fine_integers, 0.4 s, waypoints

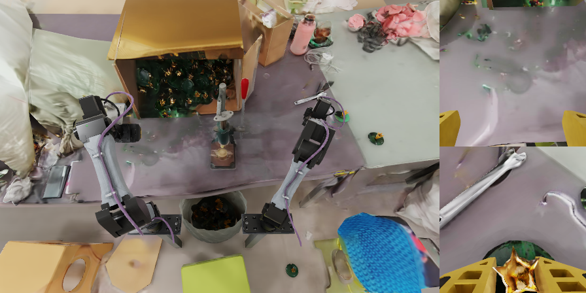R 528 -520 60, 72 -38 -58, -47 -88 0, 25. L 269 312 285, 52 0 -85, 1 -100 0, 75. Camera -192 -19 1002, 49 -2 -87, -1 -100 1
52783,-52045,5973,25355,-6309,13014,2528,26906,31223,28520,-30223,-70,-8473,7531

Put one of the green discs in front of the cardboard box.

44270,-39186,9852,26109,-3857,13981,0,26912,31223,28547,-30214,-65,-8489,7526
